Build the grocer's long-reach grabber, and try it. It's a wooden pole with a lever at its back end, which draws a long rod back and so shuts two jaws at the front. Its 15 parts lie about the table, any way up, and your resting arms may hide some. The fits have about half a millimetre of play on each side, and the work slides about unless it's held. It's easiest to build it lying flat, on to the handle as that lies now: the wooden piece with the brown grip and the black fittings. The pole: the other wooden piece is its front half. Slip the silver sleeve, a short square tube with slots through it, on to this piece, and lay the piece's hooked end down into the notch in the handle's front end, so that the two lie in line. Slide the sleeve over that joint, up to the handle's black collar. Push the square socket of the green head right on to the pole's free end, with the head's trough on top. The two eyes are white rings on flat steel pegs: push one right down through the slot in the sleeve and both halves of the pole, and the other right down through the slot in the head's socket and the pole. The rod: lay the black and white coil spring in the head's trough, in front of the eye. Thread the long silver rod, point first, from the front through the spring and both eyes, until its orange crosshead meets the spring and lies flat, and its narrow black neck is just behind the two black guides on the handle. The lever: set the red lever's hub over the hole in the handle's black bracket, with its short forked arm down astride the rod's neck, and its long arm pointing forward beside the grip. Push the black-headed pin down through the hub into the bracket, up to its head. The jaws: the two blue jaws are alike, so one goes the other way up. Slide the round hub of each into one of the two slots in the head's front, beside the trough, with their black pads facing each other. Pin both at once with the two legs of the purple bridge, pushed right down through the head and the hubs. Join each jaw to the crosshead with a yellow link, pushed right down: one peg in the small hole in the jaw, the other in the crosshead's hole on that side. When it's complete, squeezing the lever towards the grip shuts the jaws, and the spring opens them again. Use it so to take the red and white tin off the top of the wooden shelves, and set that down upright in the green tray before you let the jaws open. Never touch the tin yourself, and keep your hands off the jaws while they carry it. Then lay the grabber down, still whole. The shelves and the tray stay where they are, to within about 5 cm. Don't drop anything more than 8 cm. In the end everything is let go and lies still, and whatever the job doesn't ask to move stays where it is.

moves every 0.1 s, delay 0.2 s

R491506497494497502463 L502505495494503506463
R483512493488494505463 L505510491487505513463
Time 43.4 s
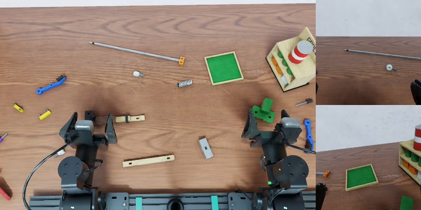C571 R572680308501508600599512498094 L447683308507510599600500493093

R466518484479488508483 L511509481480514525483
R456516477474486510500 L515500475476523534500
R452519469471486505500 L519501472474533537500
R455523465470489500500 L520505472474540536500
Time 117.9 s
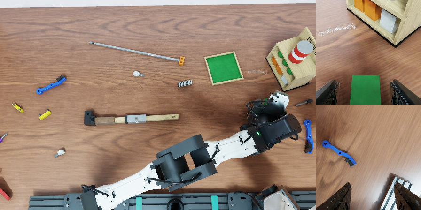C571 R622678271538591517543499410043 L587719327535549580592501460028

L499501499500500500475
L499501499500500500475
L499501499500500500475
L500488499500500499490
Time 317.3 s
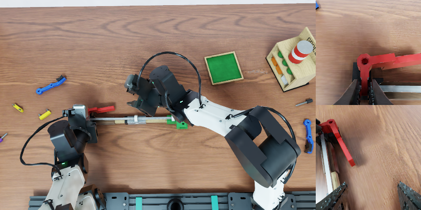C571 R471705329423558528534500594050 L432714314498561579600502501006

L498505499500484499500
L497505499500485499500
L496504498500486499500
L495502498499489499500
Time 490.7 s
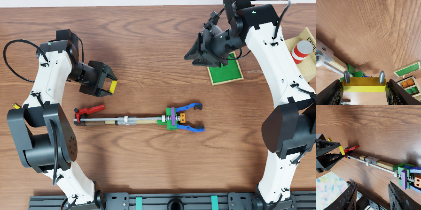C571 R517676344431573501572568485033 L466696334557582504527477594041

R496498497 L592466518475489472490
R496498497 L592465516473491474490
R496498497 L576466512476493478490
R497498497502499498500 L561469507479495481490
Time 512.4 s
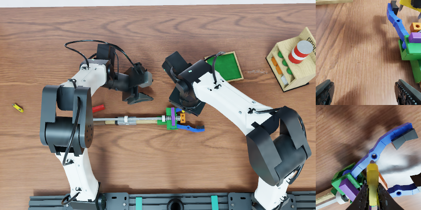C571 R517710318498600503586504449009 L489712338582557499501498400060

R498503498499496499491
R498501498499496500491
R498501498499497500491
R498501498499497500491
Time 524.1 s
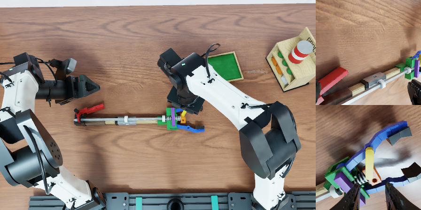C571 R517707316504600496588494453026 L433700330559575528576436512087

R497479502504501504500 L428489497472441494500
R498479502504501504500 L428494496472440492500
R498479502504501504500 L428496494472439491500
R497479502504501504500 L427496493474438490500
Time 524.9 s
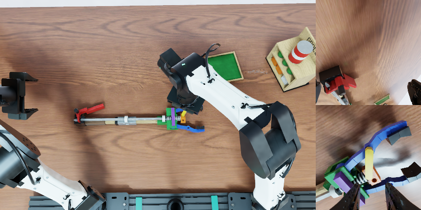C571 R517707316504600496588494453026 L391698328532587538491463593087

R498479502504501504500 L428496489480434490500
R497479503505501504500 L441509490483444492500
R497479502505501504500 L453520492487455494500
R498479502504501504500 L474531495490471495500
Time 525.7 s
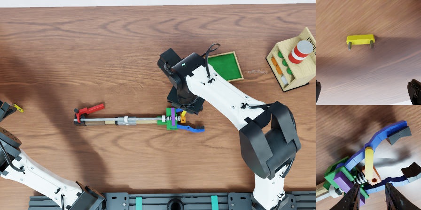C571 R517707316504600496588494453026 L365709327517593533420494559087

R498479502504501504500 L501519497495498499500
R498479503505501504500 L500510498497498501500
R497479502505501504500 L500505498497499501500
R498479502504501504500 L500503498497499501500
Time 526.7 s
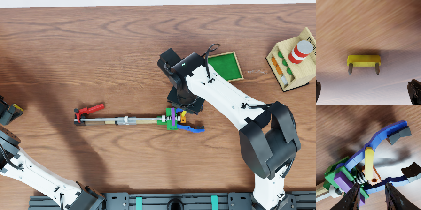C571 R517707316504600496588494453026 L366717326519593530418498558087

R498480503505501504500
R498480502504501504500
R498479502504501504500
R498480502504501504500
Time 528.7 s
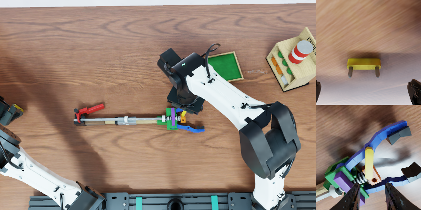C571 R517707316504600496588494453026 L366718327517594529418497557087

R498480502504501504500 L503515501
R498482502504501504500 L503516500
R498488502503501503500 L503513500
R499495501 L504513500
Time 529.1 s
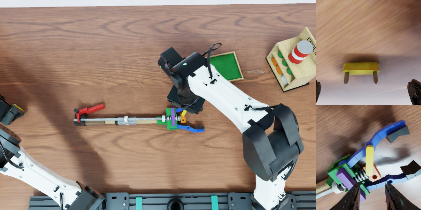C571 R517703317502600499588498453026 L366721327517594529418497558087

L503513501
L504513501
L504512501
L503511500
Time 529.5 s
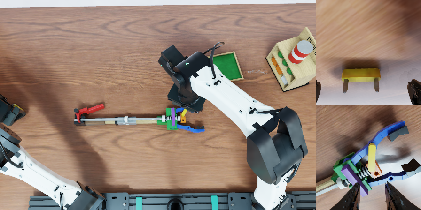C571 R517702317501600500588499453026 L366723327517594529418497558087

L503509500
L502508500
L502507500
L502507500
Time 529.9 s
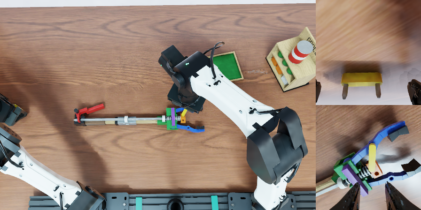C571 R517702317501600500588499453026 L366724328517594529418497558087

L502506500
L502506500
L502506500
L502506500
L502506500
L502506500
L502505500
L502503500
hold
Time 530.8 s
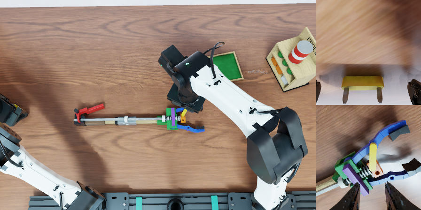C571 R517702317501600500588499453026 L367725327518594528418499557087

hold
hold
L501499501501500500460
L500499501501500500460
L500499500500500500460
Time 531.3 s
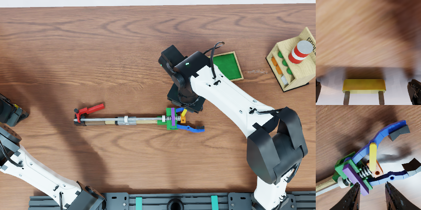C571 R517702317501600500588499453026 L367726328518594528418499557066

L499499499499500500460
L499499499499500500460
L499499500500500501460
L498499500500500501460
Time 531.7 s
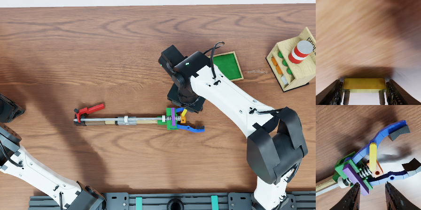C571 R517702317501600500588499453026 L367726328519594529418499557041

R501495499496494504505 L496487502501500502490
R503489497492489508505 L493475504503500505490
R504479495486477520500 L491462506504500506490
R506471495482469530500 L490450506504500507490
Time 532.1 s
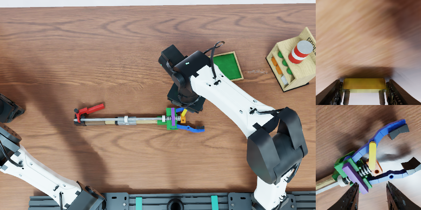C571 R517700316499600496590500455031 L367726328519594529418499557041

R503466497486464541500 L495438507507504509490
R495466498491462549500 L499431509511508513490
R492467498499463555500 L522434507518521518490
R491466502505467560500 L545445503523534520490
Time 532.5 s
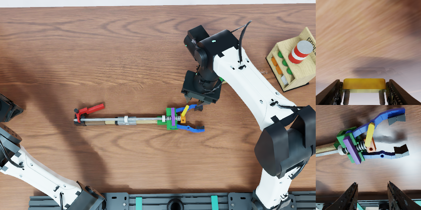C571 R522688315472593477595523478031 L368717328517594530419496558041

R493465507515474562500 L565456499525544522490
R494463512523480564500 L571462499527550524490
R495464513529488561500 L574463499529552526490
R496465513532494557500 L574463500531553527490
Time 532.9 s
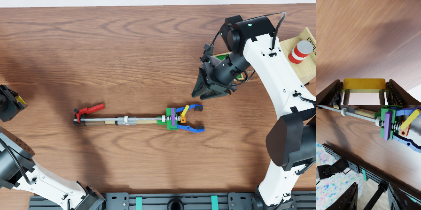C571 R522676317432568472570571505031 L386706327513588546447467578041

R488473510527499544500 L575463499533553527490
R481478506522501533500 L575465499534553528490
R481484499512501521500 L575465499535552528490
R485490495503501513500 L576465499537551528490
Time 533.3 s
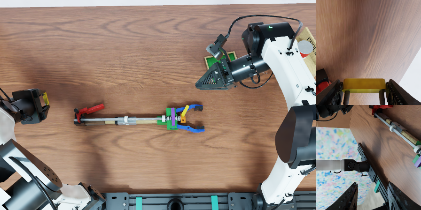C571 R520670322409539484533589531031 L410699325522574563501435576041

R488495493498500508500 L577465498539549528490
R492499492495500505500 L577466496540548527490
R495500494495500504500 L578467494541546526490
R496501494496500503500 L577469494542545525490
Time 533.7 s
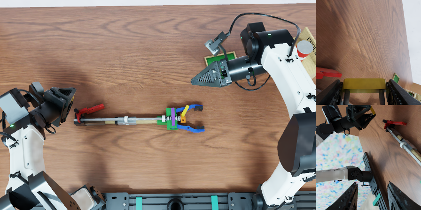C571 R517667322406532487525590536031 L434692325540556572551421534041

R496501494497499503500 L577470492543543524490
R496501494498499503500 L576471491544541522490
R496501495498499503500 L576472489545539520490
R496501495498499503500 L575474488545537519490
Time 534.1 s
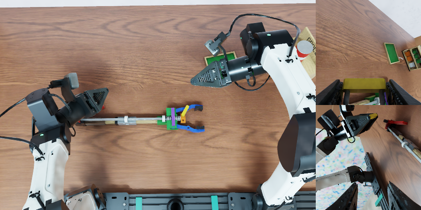C571 R517667322406532487526590535031 L459684326563536569570436470041

R496501495498499503500 L573476487546535517490
R496501495499499503500 L571479489546533515490
R496501495499499503500 L569483490546531513490
R497502495498499503500 L568483490547530511490
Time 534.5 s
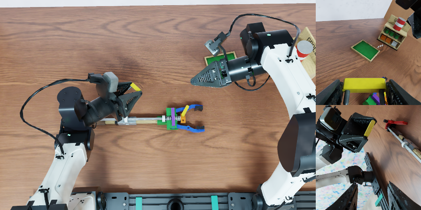C571 R517667322406531487525590535031 L486674324584516551554477419041

R498501495498500503500 L554481494542523508490
R498502496 L541476499537518505490
R498502496 L522477502526510502490
R498501496 L510480504518505501490
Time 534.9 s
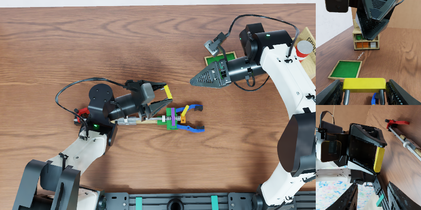C571 R517667321406530486524591534031 L506674320595508529528514405041

R498501496 L503482504512501500490
R498501496 L502481505510501500490
R498501497 L502481505509501499490
R498500497 L502481505509500499490
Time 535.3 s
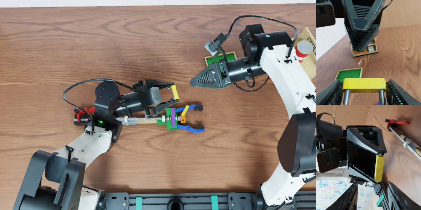C571 R517667321406530487524591534031 L508673320596507526524522405041

R498500497 L502482505508500499490
R498500497 L502482505508500499490
R498500497 L502482505508500499490
R499500497 L502482505508500499490
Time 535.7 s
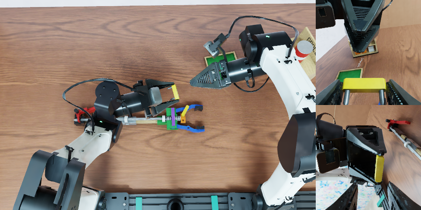C571 R516667321405529487524591534031 L508673320596507525523522405041

R499501497 L502482505508500499490
R499501498 L501485504507500499490
R499500498 L500489503505500500490
L500493501
L500494500
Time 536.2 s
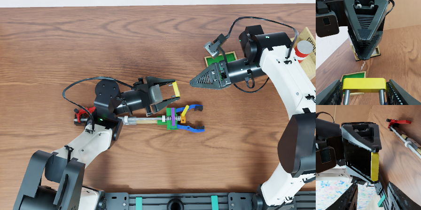C571 R516667321405529486523591533031 L509670321597505525523527407041

L499495500
L499495500
L500494500
L499495500
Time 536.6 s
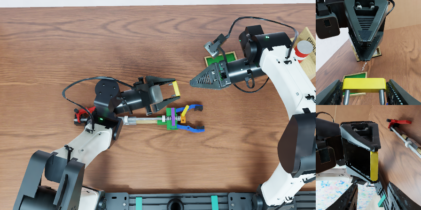C571 R516667321405529486523592533031 L509670321597505525523528407041

L499495500
L499495500
L499495500
L499495500
L499495500
L500495500
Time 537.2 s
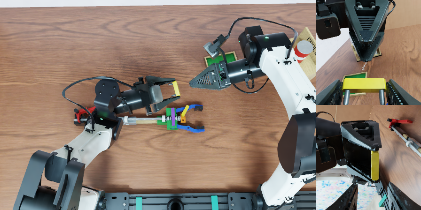C571 R516667320405528486523592533031 L509670321597505525523528407041

L500497500
hold
hold
hold
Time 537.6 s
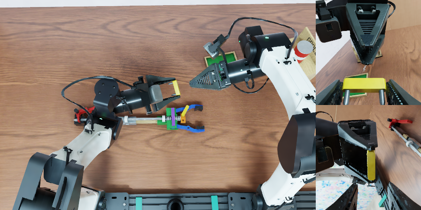C571 R516667320405528486523592533031 L509668321597504525523529407041

R498501500
R495501499501499499500
R493501498
R492501498
R493502498497501498500
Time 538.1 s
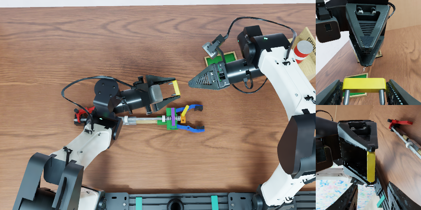C571 R515667320405528486522591536031 L509668321597504525523529407041

R495503499496501497500
R495503498495502497500
R495504499496501497500
R497503499495501497500
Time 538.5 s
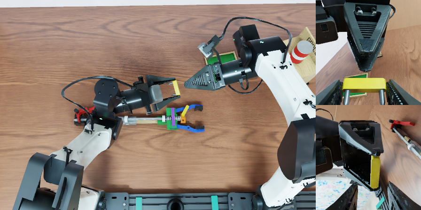C571 R512667320405528486521590538031 L509668321597504525523529407041

R500504500496501497500
R501504502498502497500
R501504502498501497500
R501504501497501497500
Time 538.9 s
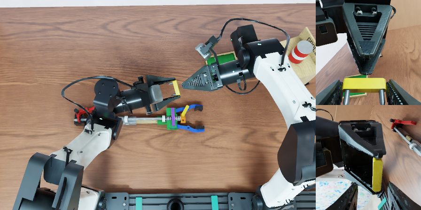C571 R511667320405528486522591536031 L509668321597504525523529407041

R501504501498501497500
R501504501498501497500
R502504501498501497500
R501504501498501497500
R501504501498501497500
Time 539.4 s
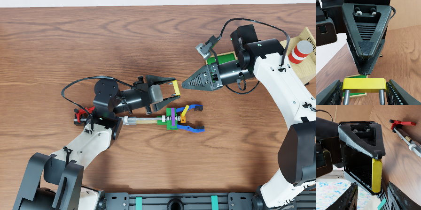C571 R511667320405528486522591536031 L509668321597504525523529407041

R501504501498501497500
R502504501498501497500
R502504501
R501503501
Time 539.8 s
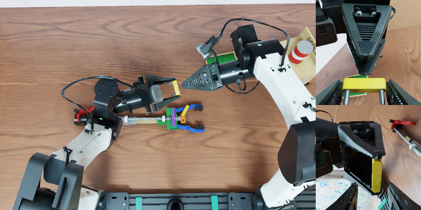C571 R511667320405529486522591535031 L509668321597504525523529407041

R501503500
R501502500
R501502500
R501502501
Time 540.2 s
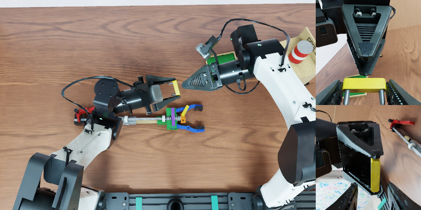C571 R511667320405529486523591535031 L509668321597504525523529407041

R501503501
R501503501
R501503501
R501503501
R501503501
R501502501
R501502501
R498502500
R496503500
R493503499500500499500
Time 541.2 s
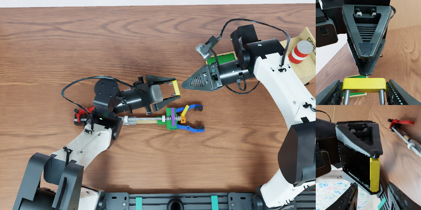C571 R511667320406530486524591535031 L509668321597504525523529407041

R493503498
R492503498
R494503498497501498500
R494503498497501498500
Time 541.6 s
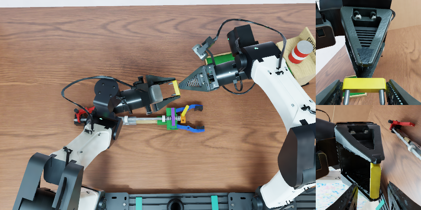C571 R508668320406530486523590538031 L509668321597504525523529407041

R494503499497501498500
R496502499498501498500
R499502500498501499500
R500502500
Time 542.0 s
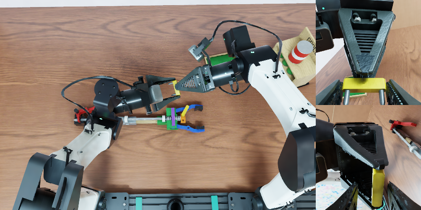C571 R506668319406530486523590536031 L509668321597504525523529407041

R501502501
hold
hold
hold
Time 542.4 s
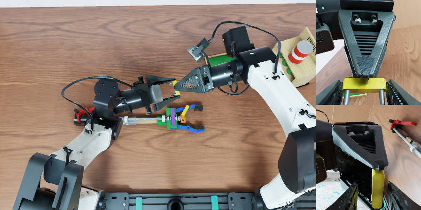C571 R506668319406530486523590536031 L509668321597504525523529407041

R501501501499501499468
R501501501499501499468
R500499500499500500490
R500499500500500500491 L500502500
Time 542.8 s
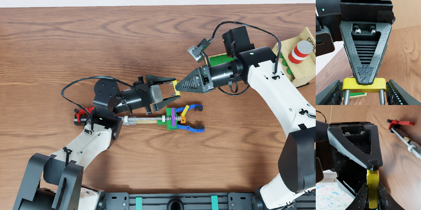C571 R506669319406531486525590535009 L509668321597504525523530407041

R500499500500500500491 L500502500
R500499500500500500491 L500502501
L500502500
L500502500
L500502500
L500502500
L500502500
L500502500
L500502500
L500502500
L500502500
L500502500
L500502500
hold
hold
L500502500
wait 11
L500502500499500500520
L500502500499500500520
L499501500500500500517
hold
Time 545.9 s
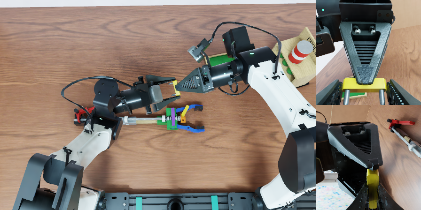C571 R506669319406531486525590535009 L509669321597505525523528407060

L499498499
L499498499
L496501498500499500500
L492505498
L484506495499499501500
L477504493
L469504488499499502500
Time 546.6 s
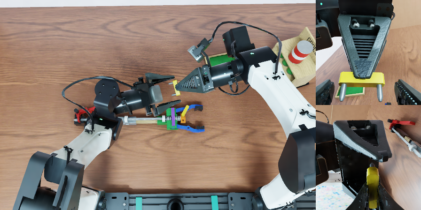C571 R506669319406531486525590535009 L508670321596505526524526406060

L466501481501501502500
R500503499500500497491 L471517472498500508500
R501506499500500494491 L478535467494499513500
R503518495502499481491 L485548464494498518500
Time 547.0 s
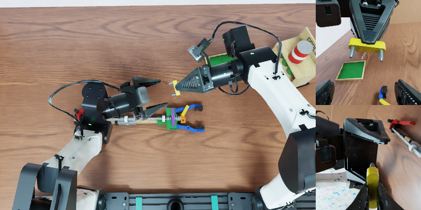C571 R506668319406531486525590535009 L497676318595513530528514405060

R505529492504498468491 L487554468496496521500
R508542491509497456491 L487559471495494523500
R513551493513498448491 L486563473493494525500
R518555493517499444491 L489551479495495521500
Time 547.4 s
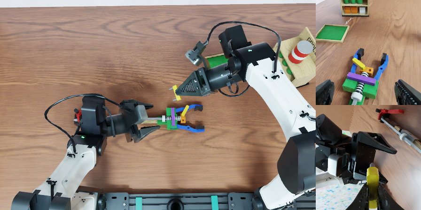C571 R507673315417553484546582535009 L492696305588538528531498405060

R523553494520500442491 L491539486497496517500
R526550496522502445491 L494522493500498511500
R529550498523504447491 L496511497501499506500
R531551499517505458491 L498505498502501503500
